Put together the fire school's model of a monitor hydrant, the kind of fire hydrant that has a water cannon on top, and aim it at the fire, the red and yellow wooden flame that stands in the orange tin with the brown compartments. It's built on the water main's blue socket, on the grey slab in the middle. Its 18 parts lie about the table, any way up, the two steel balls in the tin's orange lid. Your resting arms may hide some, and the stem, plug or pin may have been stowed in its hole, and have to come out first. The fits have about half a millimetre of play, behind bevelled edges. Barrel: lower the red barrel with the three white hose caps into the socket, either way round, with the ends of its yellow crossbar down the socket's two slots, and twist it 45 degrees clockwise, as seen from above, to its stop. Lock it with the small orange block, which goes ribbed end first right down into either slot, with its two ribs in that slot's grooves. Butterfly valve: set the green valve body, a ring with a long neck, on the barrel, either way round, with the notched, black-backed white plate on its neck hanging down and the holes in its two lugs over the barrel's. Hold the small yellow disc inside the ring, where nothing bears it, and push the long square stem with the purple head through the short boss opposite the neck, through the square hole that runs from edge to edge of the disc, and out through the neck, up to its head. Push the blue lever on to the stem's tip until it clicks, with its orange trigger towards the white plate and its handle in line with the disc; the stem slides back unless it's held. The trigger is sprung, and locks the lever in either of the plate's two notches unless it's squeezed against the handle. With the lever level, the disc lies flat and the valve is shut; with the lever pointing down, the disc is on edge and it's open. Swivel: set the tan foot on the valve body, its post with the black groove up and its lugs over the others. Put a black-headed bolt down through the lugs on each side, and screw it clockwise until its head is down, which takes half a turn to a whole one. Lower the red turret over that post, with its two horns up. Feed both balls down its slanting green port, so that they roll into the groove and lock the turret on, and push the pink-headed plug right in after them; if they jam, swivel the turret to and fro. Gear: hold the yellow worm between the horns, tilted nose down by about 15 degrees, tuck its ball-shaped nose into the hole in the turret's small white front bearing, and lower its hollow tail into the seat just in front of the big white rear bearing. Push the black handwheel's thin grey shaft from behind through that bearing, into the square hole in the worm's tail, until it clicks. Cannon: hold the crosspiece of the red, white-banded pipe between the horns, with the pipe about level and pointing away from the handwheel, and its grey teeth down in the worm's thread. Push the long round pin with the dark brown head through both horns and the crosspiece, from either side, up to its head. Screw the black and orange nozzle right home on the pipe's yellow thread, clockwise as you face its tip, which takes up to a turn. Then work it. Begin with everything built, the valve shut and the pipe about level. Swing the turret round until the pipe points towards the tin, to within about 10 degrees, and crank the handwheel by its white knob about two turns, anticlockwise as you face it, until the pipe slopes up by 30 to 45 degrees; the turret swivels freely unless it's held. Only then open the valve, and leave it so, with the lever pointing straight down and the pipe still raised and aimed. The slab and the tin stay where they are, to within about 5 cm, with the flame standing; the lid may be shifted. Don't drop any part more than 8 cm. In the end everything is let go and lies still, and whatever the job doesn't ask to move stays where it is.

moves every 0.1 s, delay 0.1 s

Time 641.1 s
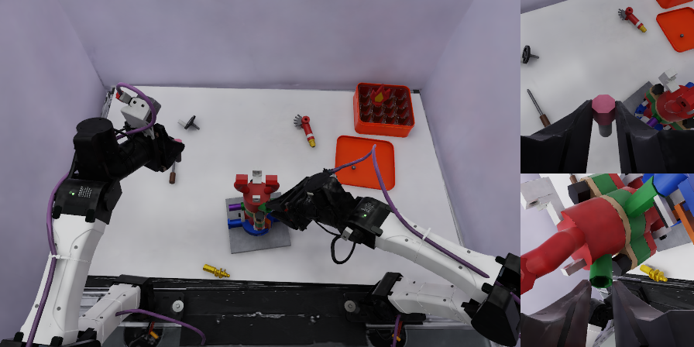C559 R509694342443564552547577457018 L457658365552532579585484450019

hold
hold
hold
hold
